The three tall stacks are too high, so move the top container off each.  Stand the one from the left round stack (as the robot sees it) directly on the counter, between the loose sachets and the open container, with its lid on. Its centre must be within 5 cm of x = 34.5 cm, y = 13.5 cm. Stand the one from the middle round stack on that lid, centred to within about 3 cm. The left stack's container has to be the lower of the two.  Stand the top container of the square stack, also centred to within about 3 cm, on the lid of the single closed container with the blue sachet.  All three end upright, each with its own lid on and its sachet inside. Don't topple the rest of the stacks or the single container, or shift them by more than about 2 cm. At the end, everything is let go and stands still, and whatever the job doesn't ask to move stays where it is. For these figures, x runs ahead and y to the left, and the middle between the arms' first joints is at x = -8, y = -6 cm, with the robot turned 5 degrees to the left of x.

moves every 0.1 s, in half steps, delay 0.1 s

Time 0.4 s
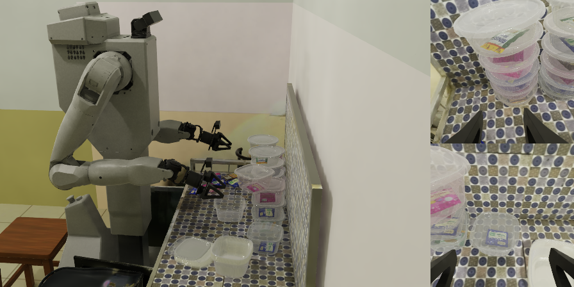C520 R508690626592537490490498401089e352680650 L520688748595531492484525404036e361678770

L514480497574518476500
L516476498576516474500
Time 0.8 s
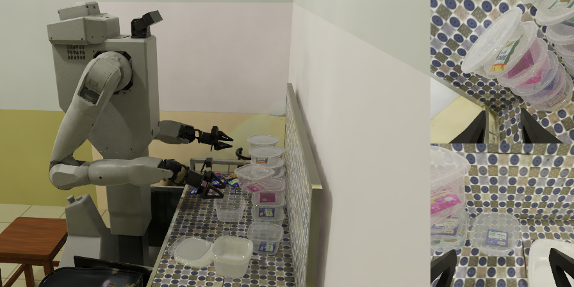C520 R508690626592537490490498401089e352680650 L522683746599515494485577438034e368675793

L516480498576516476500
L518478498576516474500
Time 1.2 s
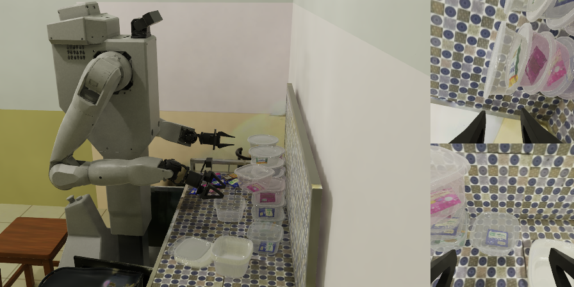C520 R508690626592537490490498401089e352680650 L525680746599503488496599485034e379670810

L528486499525506491500
L538486494517504494500
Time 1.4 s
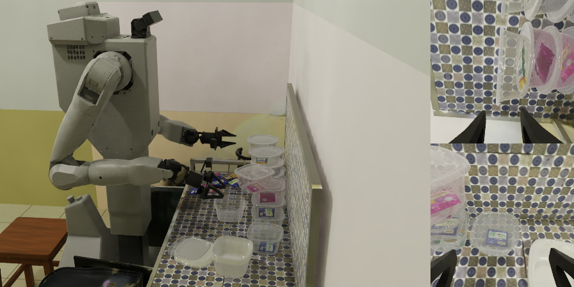C520 R508690626592537490490498401089e352680650 L526678746599501486498600494034e383668814

L537492490512502497500
L534488495
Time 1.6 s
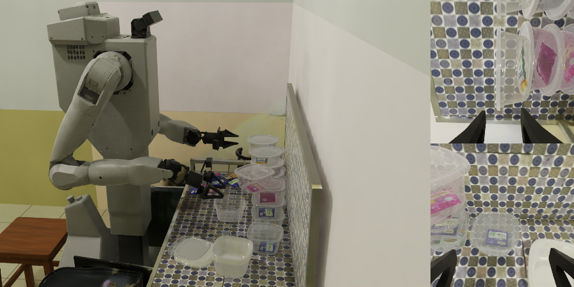C520 R508690626592537490490498401089e352680650 L529678745599501485499600499034e386669815

L518496496
L506500497
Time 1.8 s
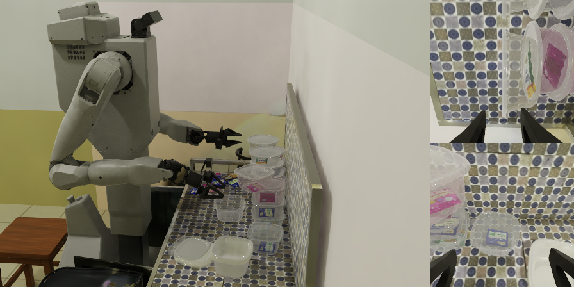C520 R508690626592537490490498401089e352680650 L533677745599500485500600500034e389669815

hold
hold
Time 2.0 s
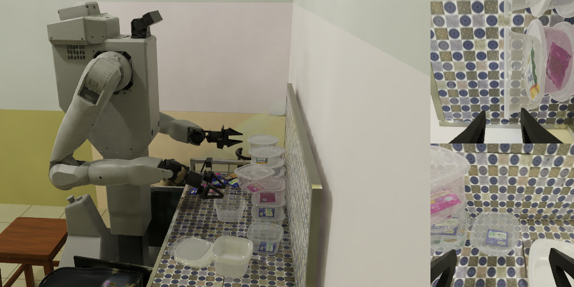C520 R508690626592537490490498401089e352680650 L534676745599499485501600500034e390670815

hold
L514506499
L530508499
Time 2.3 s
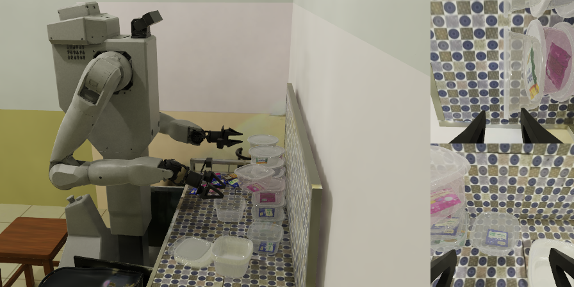C520 R508690626592537490490498401089e352680650 L533677745599500485500600500034e391670815

L536508500
L536494496
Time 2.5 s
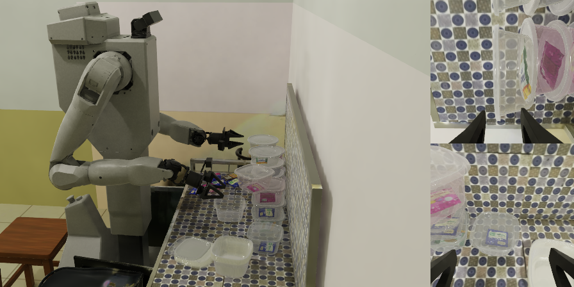C520 R508690626592537490490498401089e352680650 L537680745599501486499600501034e392671814

L525494493
L519496494
